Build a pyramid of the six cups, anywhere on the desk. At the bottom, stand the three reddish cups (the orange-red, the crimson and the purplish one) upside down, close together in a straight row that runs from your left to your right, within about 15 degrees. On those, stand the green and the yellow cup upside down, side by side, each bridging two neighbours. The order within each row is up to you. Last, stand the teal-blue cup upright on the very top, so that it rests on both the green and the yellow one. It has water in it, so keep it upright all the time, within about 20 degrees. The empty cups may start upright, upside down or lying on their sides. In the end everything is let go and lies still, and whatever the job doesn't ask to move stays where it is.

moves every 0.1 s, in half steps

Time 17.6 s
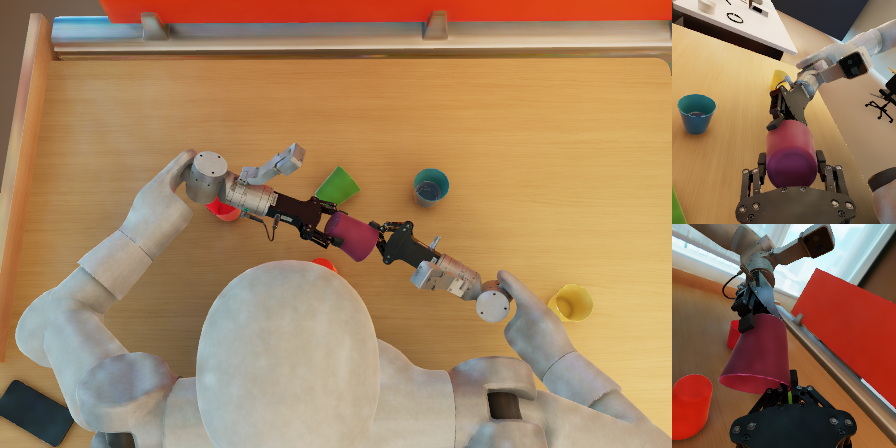C572 R514757331416501554546450573003e607719236 L502755328592529473488457410059e394724284

R500498500500500500524 L501500498500502500460
R501498498500500500524
R508504497500502500518 L492494503
R515510495 L478488511
R518514492 L457488521504500510490
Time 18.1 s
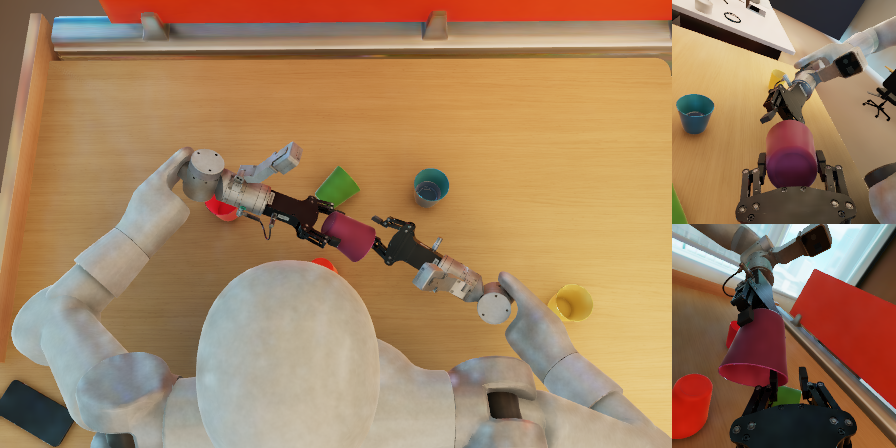C572 R515757331416501554547450573025e607718235 L499754329591530472487457411059e393722285

R522512494 L442490530510500519490
R528510496 L438492531515502526490
R531508498 L439500529518502531490
R523502503500494500500 L437504526519504534490e472438517
R512494507500490500500 L436508524518504535490e474436515
